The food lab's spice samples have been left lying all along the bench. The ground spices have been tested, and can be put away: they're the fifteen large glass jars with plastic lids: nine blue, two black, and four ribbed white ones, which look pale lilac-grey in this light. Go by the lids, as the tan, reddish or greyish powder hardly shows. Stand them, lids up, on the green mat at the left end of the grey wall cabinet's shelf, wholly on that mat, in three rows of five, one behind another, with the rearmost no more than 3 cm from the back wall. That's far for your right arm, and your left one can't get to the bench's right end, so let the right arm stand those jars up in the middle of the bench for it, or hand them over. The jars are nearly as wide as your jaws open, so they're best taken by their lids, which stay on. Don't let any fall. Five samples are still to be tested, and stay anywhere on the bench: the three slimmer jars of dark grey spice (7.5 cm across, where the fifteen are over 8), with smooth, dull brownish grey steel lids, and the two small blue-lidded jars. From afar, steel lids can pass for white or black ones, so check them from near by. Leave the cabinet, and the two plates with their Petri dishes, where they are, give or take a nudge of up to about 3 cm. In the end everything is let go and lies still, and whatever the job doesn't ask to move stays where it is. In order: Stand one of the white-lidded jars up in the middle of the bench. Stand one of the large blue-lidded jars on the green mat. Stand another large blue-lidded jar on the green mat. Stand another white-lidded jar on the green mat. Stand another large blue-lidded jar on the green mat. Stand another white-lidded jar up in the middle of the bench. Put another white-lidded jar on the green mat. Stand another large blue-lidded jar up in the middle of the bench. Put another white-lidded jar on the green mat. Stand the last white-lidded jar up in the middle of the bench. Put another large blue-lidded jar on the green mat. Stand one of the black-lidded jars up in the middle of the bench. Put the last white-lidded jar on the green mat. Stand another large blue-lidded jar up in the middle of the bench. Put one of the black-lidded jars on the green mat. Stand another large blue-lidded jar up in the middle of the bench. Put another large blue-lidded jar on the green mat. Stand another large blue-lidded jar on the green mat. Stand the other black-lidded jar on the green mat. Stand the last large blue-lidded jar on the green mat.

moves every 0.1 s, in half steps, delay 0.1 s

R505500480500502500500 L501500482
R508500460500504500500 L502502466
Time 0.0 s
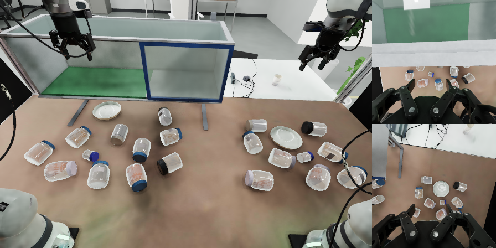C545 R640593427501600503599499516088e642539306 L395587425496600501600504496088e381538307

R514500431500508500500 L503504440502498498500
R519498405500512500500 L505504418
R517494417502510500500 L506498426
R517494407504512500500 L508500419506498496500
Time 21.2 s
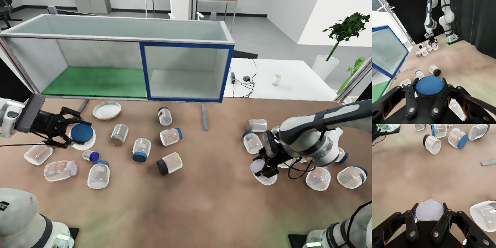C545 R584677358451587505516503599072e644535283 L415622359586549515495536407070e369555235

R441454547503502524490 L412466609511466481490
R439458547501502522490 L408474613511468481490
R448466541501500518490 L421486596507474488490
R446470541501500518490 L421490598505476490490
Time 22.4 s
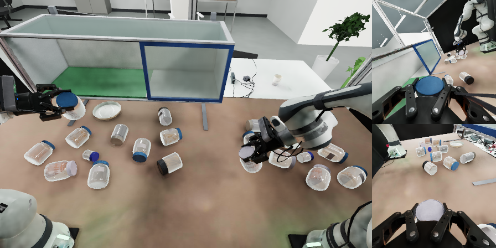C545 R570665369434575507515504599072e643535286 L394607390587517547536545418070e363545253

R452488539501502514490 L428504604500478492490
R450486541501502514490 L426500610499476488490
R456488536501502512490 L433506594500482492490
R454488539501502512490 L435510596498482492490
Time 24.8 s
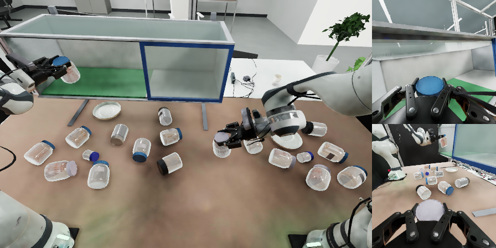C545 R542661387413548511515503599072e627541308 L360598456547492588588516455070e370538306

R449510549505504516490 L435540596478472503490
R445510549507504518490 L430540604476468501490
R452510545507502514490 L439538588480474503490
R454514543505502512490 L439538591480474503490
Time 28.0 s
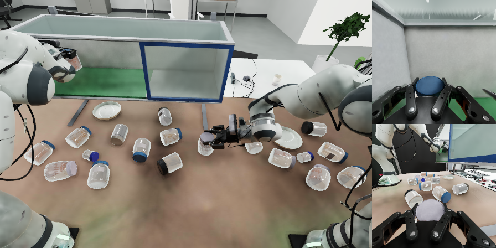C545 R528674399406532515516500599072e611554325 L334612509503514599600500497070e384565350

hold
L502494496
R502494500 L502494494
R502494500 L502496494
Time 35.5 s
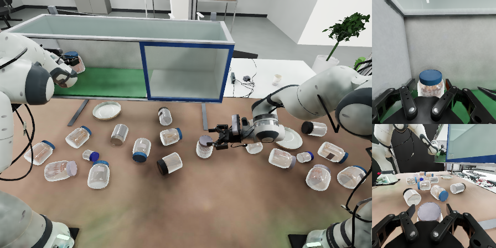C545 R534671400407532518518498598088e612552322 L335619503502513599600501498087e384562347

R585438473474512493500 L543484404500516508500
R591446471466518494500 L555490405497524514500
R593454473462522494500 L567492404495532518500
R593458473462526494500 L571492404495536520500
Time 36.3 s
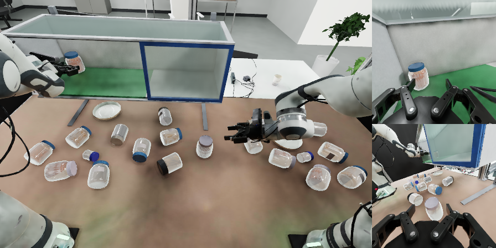C545 R555660395414542529541524588088e630540306 L349621481523522595595515474087e381547330

R567480482470522494500 L562490430499532520500
R573480482468524494500 L566492426499534522500
R561482487474520495500 L555490439501528518500
R565478486472522498500 L558490435501532518500
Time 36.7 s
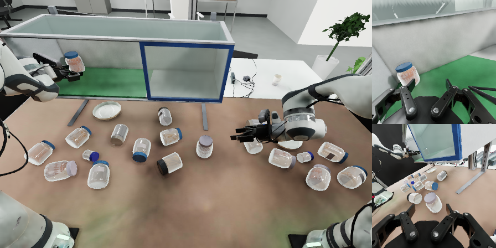C545 R564660393419548533552535578088e636538301 L357623473534529590588523459087e380544324

R571480486468526498500 L564494430499536522500
R559482489474520497500 L551490443501530516500
R565480488472524500500 L555490441501532518500
R571480486468528500500 L561494437501536522500
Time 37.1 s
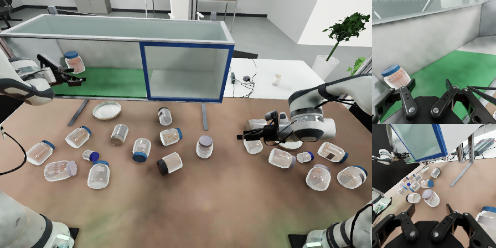C545 R571659391423554536561545565088e641536295 L365625465543535583579530446087e378541319

R560482491474520499500 L547492449501528516500
R566480490474524501500 L553494445503530518500
R573480488470528504500 L559498439503534522500
R585484485466534504500 L568504432501540526500
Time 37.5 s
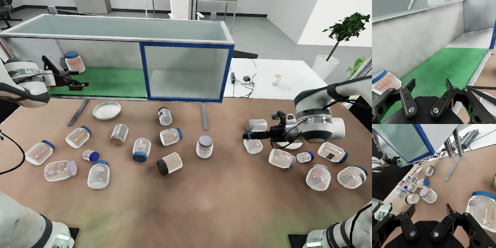C545 R580660389428559537569554549088e646536290 L373629458551542575566536434087e377540315

R589482485464536506500 L574504428502544528500
R591480485464538506500 L576504428504544528500
R591480485466540506500 L576506428506544528500
R568478490478528505500 L555498445507532520500
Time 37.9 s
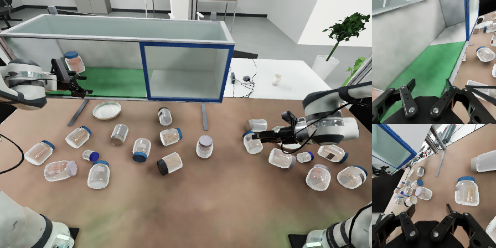C545 R593661386434565538575563521088e652536284 L384634448559553561542543421087e376539311

R566480490478528505500 L553500445507532520500
R570484492476532503500 L555504441505534524500
R558484497480526503500 L542498454505528518500
R562484497480530503500 L547500451505528520500
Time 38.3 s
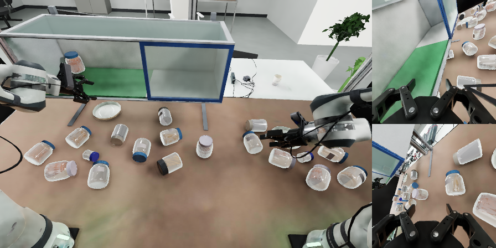C545 R600661383438568538575566504088e655536279 L391637441562558552527546415087e375538308

R566484496476532503500 L549504445507532524500
R556484499482526501500 L540500456507526520500
R560484499480530501500 L543504452507528520500
R562486497478534501500 L547508445507532524500
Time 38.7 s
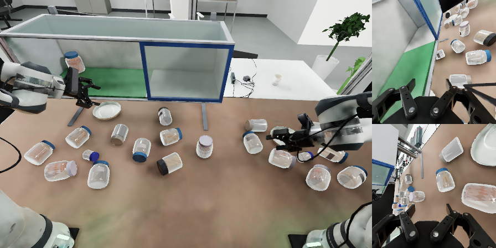C545 R607662382442572538573567486088e657537275 L398641435564564543510548413087e375537306

R552484499482528499500 L536502456507526520500
R554486499482530499500 L541504452509528522500
R558488499480536499500 L545508447509532524500
R548488501486528499500 L536502458509524520500
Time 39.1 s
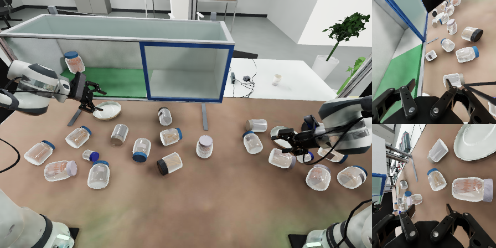C545 R614664380446576537569565466088e657537272 L405645427562571533491548413087e375537304

R550490501484532497500 L540506454509528522500
R554492503482536497500 L543510448509532524500
R558496503478544495500 L549518439510538528500
R562498503476548495500 L553520437510540528500
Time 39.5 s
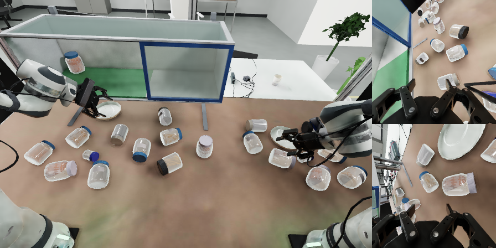C545 R620666378452580536561560448088e654537269 L412650419558578524472547416087e375537302

R560500503476548495500 L553522437510542530500
R560502503476548495500 L551524439510542528500
R560504505476550495500 L549524441510542528500
R558508505476550497500 L547526443510542528500
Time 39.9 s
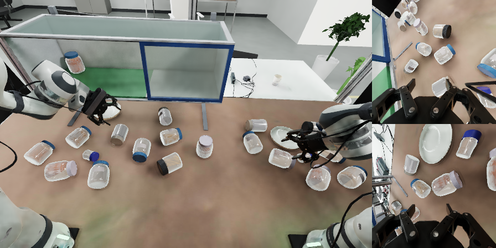C545 R627668377461585535546551427088e650537268 L421656409550586513447541426087e377536301

R558512507476550497500 L545526445510542528500
R556514507474548497500 L543526448512542527500
R556518507472548498500 L543528450512542527500
R554522507472548500500 L543530452512542527500
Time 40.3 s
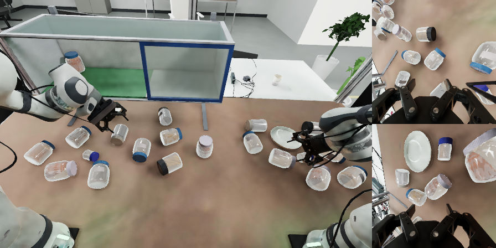C545 R634670375468589533525541413088e645537268 L428663400539592505426534442087e379536301

R551526509470548502500 L542532454511540525500
R549526509470548504500e467492558 L542534458513540525500
R549526513470548506500 L542536460513538525500
R547524517470548508500 L542540462516538527500
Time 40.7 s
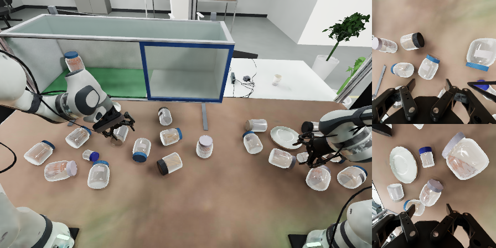C545 R640674373472592528501529404088e641536271 L435668391527596501411526462087e381536301

R547522521470546510500 L542540464515538525500
R543522522472544510500 L538540470515536523500
R535516524478534505500 L529530480513528517500
R531516522482528505500 L525526487513522513500
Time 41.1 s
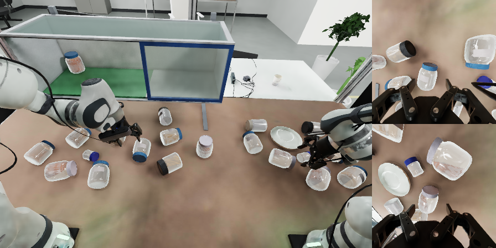C545 R645677372472593523478517404088e640536276 L440674384516599503403516483087e384537301

R525512523484524505500 L522520493513520511500
R525510521484522505500 L520518493511516511500
R523508523486520503500 L518514495511514509500
R523506523488516501500 L516512499508510506500
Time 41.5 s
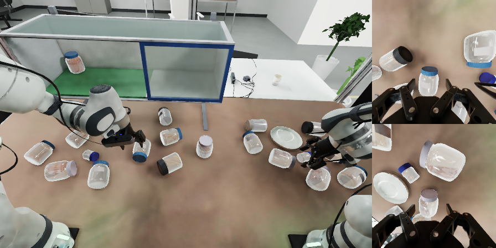C545 R647679372471594521467511406088e640535280 L443677381511599505401511494087e386537302

R521506523490514501500 L514510501508508506500
R521506521490512503500 L514510501508508506500
R521506521490512503500 L516510499508508506500
R523506521490514503500 L518510499508508506500
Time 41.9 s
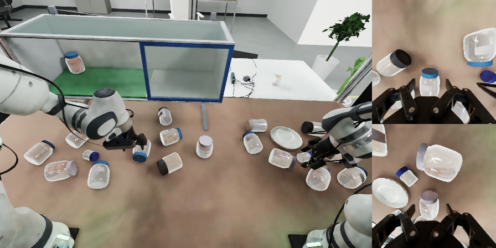C545 R648680372471594520462507408088e640535281 L444678379508599507400508499087e387537302

R521504523492512500500 L514508501506506504500
R519502523492508500500 L512506505506502502500
R515500523494504498500 L509502510
R515500523494502498500 L507502510
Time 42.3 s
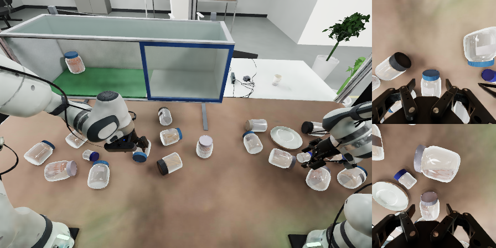C545 R649680372470594519458505409088e641535283 L445679378507599508400507503087e388537302

R515500521 L507500510
R515500521 L507500510
R513500517 L506500508
R509502512 L504502506
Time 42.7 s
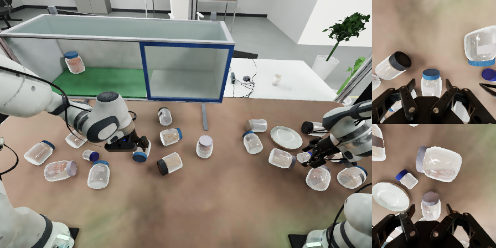C545 R650680374471594518457504410088e641535284 L446679379507599510400507502087e388537302

R504502506 L502502506
L500500504
L498500504
R498498498 L498498504
